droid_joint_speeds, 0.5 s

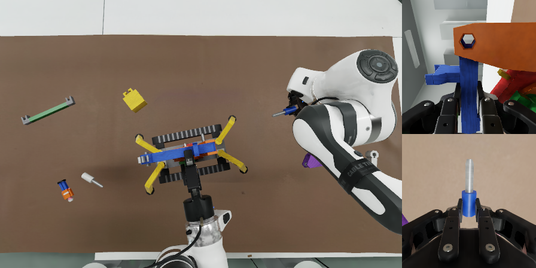R joints 3 20 5 -108 -2 129 -97, 623 -312 64, 0 0 -100, 95 31 0, 22. L joints 34 -91 -92 -141 7 169 -9, 471 31 200, 98 19 0, 0 1 -100, 21. Camera 462 0 748, 11 0 -99, 0 -100 0

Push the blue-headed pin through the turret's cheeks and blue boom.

[0.00, -0.16, 0.01, -0.17, 0.30, 0.01, 0.36, 0.99, 0.00, 0.01, 0.00, 0.01, 0.00, 0.00, 0.00, 1.00]
